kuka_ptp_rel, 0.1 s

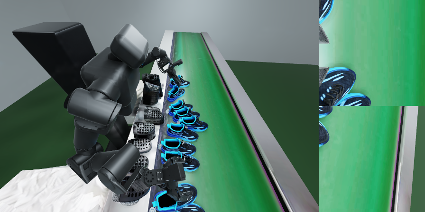R joints 25 -11 -32 -155 -3 72 43, 370 -328 209, 77 23 -59, 26 -96 -4, 108. L joints 30 38 50 -141 94 81 33, 328 386 202, 64 -4 -77, -1 -100 4, 34. Camera 242 -412 782, -9 65 -75, 99 13 0

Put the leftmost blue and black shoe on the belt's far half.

L: PTP_REL {A1 0.22, A2 2.25, A3 -4.54, A4 -1.36, A5 2.60, A6 -6.52, A7 8.17}
L: GRIP(33.2)
